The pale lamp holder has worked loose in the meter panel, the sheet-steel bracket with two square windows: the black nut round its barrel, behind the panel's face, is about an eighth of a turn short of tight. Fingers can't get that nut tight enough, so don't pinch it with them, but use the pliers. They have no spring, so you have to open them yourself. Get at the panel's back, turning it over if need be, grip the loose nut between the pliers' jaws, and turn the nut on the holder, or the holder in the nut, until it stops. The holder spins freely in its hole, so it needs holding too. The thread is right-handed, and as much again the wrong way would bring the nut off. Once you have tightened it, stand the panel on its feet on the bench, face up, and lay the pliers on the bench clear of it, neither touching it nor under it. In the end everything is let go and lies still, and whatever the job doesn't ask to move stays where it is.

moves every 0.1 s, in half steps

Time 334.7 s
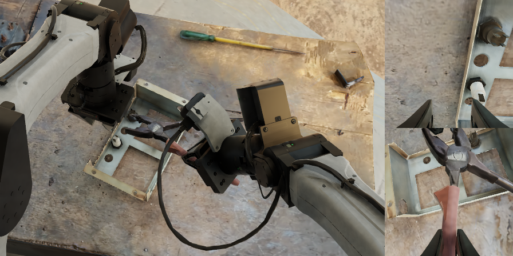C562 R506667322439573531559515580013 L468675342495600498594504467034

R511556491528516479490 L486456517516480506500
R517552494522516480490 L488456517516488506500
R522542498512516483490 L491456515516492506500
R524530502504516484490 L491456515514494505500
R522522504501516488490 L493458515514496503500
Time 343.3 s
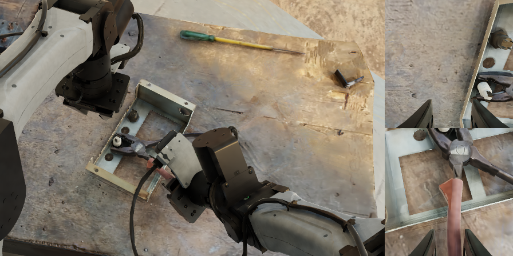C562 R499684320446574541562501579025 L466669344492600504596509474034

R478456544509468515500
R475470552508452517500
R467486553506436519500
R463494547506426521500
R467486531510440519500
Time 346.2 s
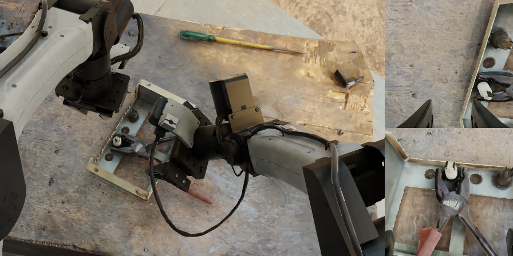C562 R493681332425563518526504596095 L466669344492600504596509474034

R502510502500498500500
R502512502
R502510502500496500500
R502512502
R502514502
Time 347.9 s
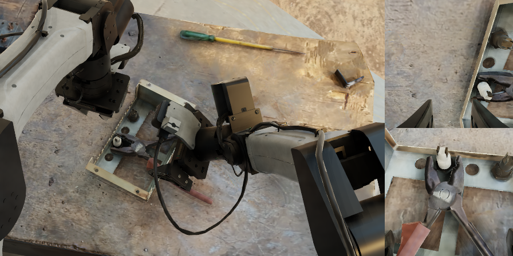C562 R494686333424563517525503597095 L466669344492600504596509474034

R503510488
R501506494
R500502496
R500502496
R500502496
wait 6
R500502498498500500495
R500502498498498500495
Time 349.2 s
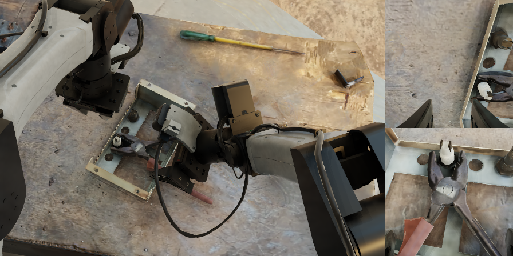C562 R494687333424563517524504597093 L466669344492600504596509474034

R500502498498498500491
R500502498498500500491
R500502500500500498491
R502504500500502498491
R502504502500502498491
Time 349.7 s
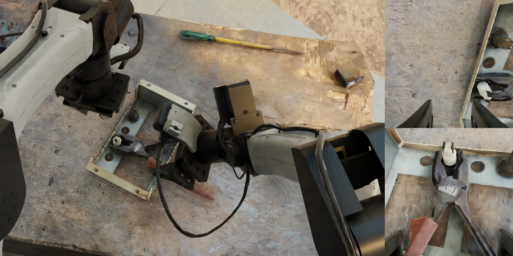C562 R494686332423562516523504597078 L466669344492600504596509474034

R504504502500502496491
R504506502500502496491
R504508504501502494491
R506508505501504494491
R506510505501504494491
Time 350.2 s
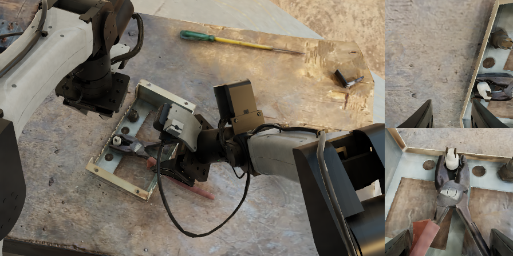C562 R494685332422560515522505597066 L466669344492600504596509474034

R508512505499504492491
R508512505499504492491
R505512507501504492491
R507512507501504492491
R507512507499506494491
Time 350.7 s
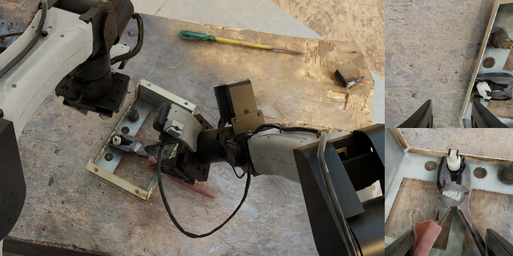C562 R494685332422560515521503598060 L466669344492600504596509474034

R505512507499506494491
R507514507497506494495
R508514505497508494495
R507514507497508494495
R508516505495508493506
R508514505497508494500
R508514505497506494500
R508514505497506494500
R508514505497506494500
R505512507497506494500
R505512507497506494500
R505510507499506494500 L511502491500498498508
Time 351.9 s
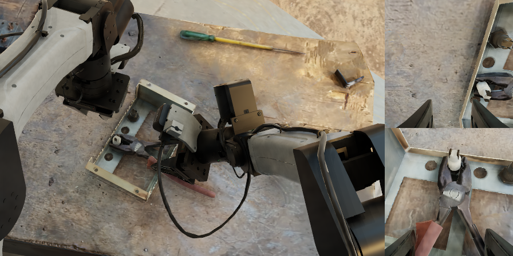C562 R494685332422560515521503598059 L466669344492600504596509474036

R504508504498504496500 L520506482498500496508
R504508504 L533510465495500493500
R504506504 L543514452493498491500
R502504502498502498500 L549514454497500494500
R502502502 L544508460
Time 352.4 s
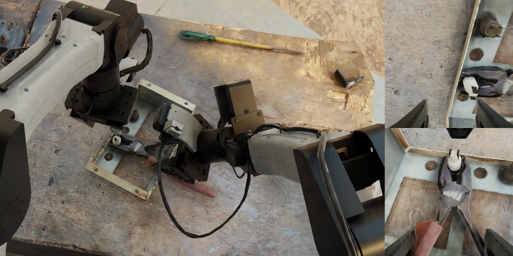C562 R494685332422560515521503598059 L471674339493600499596506474041

R502502502 L531504473504498500500
L518504482506498503500
L511506487506498503500
L505510488
L503510488
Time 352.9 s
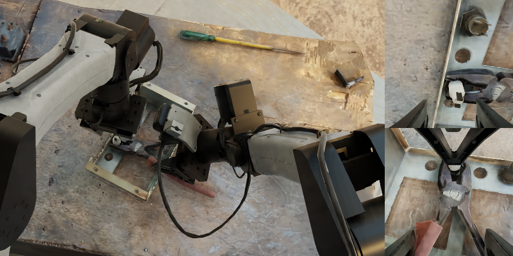C562 R494685332422560515521503598059 L473677338493600500597506475041

L503510488
L501512488
L501514488
L501510488
L501508488
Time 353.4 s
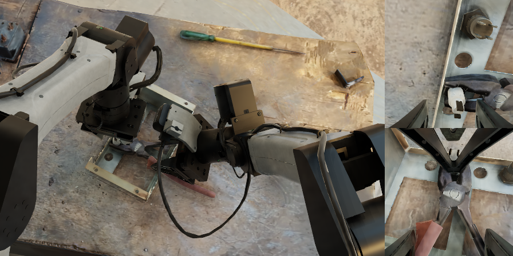C562 R494685332422560515521503598059 L473680338494600501597506475041

L501508490
L501506488
L501506488
L501504488
L501504488
L501504488
L501504488
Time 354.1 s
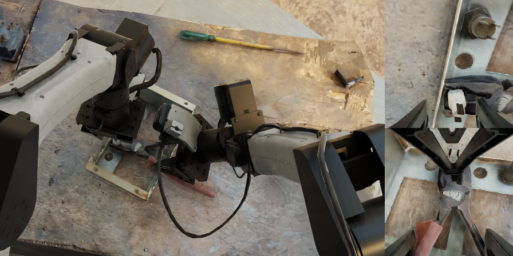C562 R494685332422560515521503598059 L473681337493600500597507475041

L503500490
L504496496
L502492500
L500492502
L500492502
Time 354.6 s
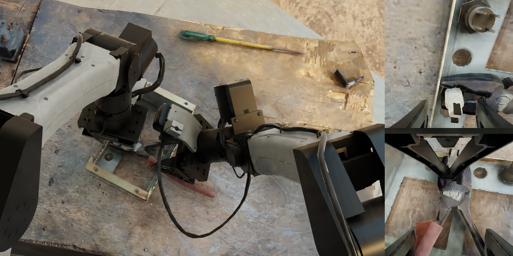C562 R494685332422560515521503598059 L473682336492600500596508475041

L500492502
L500492502
L500494500
hold
hold
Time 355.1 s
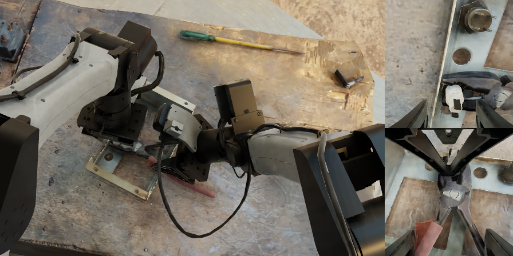C562 R494685332422560515521503598059 L473681336492600501596508475041

hold
L500502500500500500460
L500502500500500500460
L500502500500500502485
L498500500500500502488
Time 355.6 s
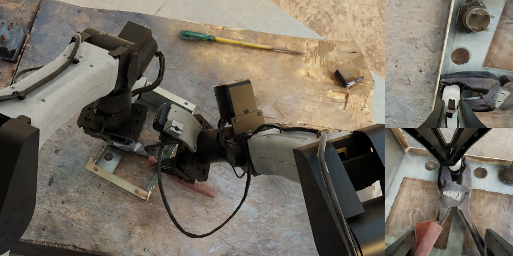C562 R494685332422560515521503598059 L474681336492600501596508475013

L498500500500500502488
L498500502500500500488
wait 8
L500500500502486500490
L502500500504470500490
L500500500506454501490
L498500500506446499490
L498500500506440499490
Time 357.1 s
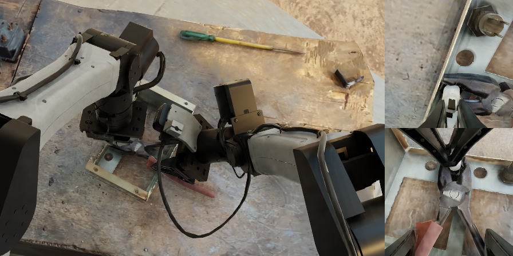C562 R494685332422560515521503598059 L474681336492600502599508492013

L498500500508438499490
L500500500508438499490
L498500500508438499490
L498500500508436499490
L498500500508436499490
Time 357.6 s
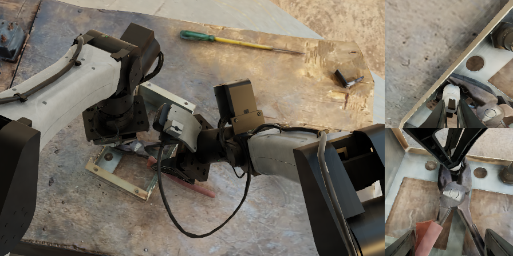C562 R494685332422560515521503598059 L474681336492600503596507526013

L496500500508436499490
L496500500508438501490
L496500500508438501490
L494500499508438501490
L492500499508436501490
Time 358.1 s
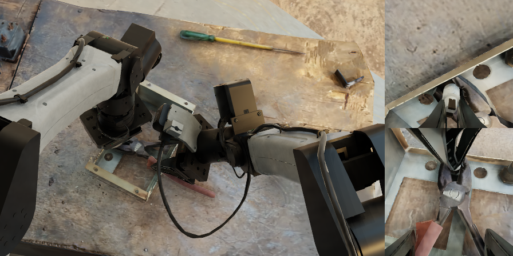C562 R494685332422560515521503598059 L475681336491600504582505557013

L492500499508436501490
L492500499506438503490
L492500499506438503490
L500500500500500500490
L500500500500500500490
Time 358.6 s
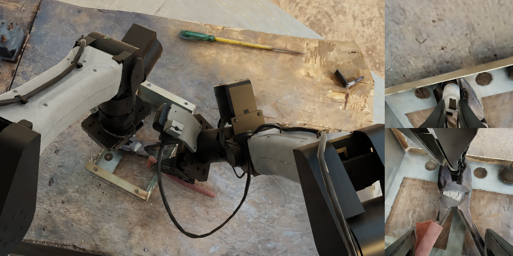C562 R494685332422560515521503598059 L475681337491599504567503574013

hold
hold
hold
R502502502500502498538 L498500498500500500531
R502504502498502498538 L500500500500500500531
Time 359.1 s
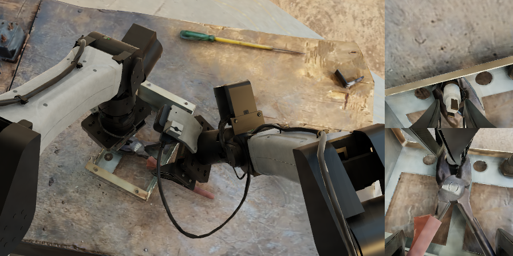C562 R495687332424563515523505597086 L475681337491599504568503573031

R498498502500500502520 L498500498500500500520
R492482503505496507500
R490482503505494507500
R490482503505494507500
R490482503505494507500
R490482503505496507500
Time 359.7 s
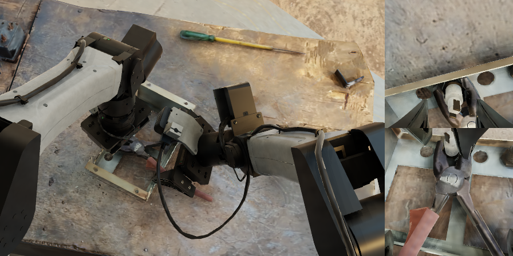C562 R495688331425564515524506597096 L475681336491599504568504573042

R492484503505496507500 L496482502
R494486503504496504500 L491466505
R496476504 L478452516
R498464504 L469442535
R497460508 L468446541506500497500
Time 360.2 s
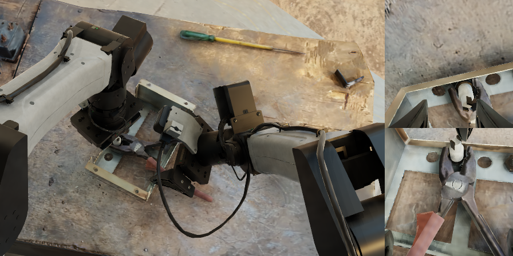C562 R495686330423563512522508597096 L470676336490599501567506574042

R497458510508500503500 L472458538506502497500
R497464512510500501500 L481470530506504497500
R499472508506500501500 L485476527506504499500
R499474508 L488476523504504498500
R499474510506500501500 L488474525506504499500
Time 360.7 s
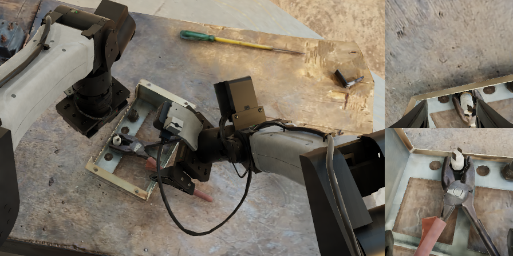C562 R494683330423562513522508597096 L466672339490599502567505574042

R499472510508500501500 L488476525506502497500
R499472510508500501500 L488478525
R499474510508500501500 L490478521
R499476510506500501500 L496480520
R499480508506500501500 L500482516
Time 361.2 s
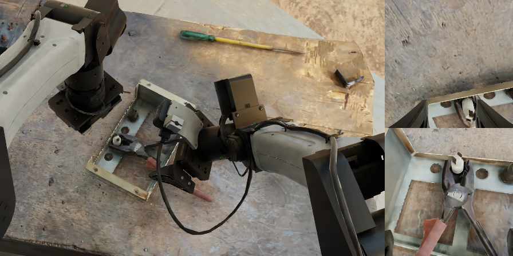C562 R494682331423562513522507597096 L464671340490599502567505574042

R499480510506500501500 L502484516
R499480510508500501500 L502484516
R499480510508500501500 L502484516
R501484508506500499500 L502484516
R501490506 L501488512
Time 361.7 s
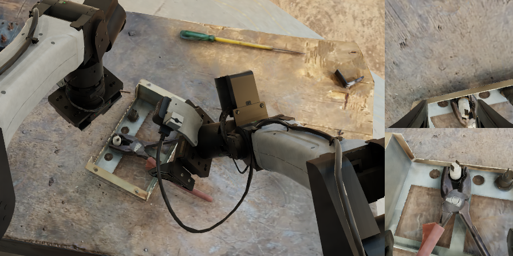C562 R494679332422561514522505598096 L464669342491599504567503574042

L501494506
L502498504
R502504500 L502498502
R502504500
R502504500
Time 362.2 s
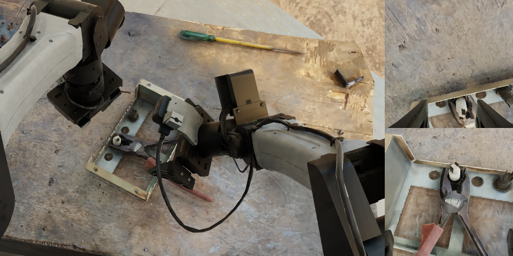C562 R494679332422562514521505598096 L464669342491599505568502574042

hold
R502502500500502500460
R500502500500502500460
R500502498500500500460
R500502498498500500476
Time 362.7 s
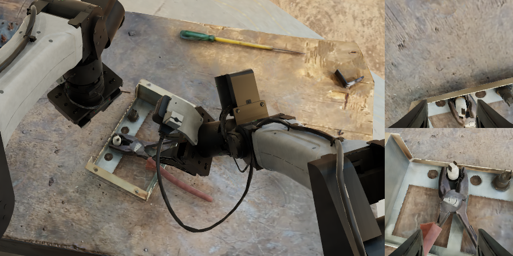C562 R494679332423562515522504598041 L464669342491600505568502574042

R500502498498500500488
hold
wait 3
R521508494497504494500
R539514492495506487500
R537512495499506488500
